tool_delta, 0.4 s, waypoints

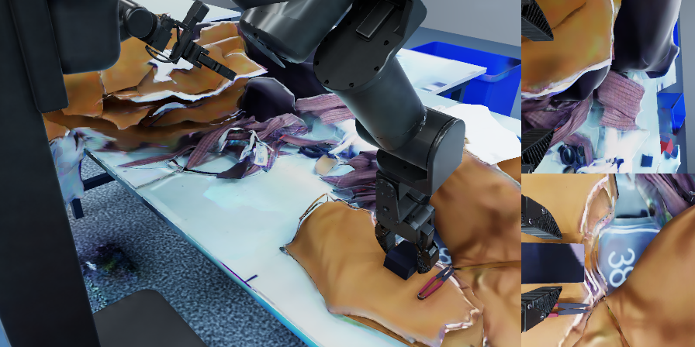R 274 577 672, 24 93 28, 67 5 -74, 62. L -96 443 1337, 69 59 43, 53 1 -85, 105. Camera 657, 0 51 86, 100 0 0

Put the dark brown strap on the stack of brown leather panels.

R509495468500500500501
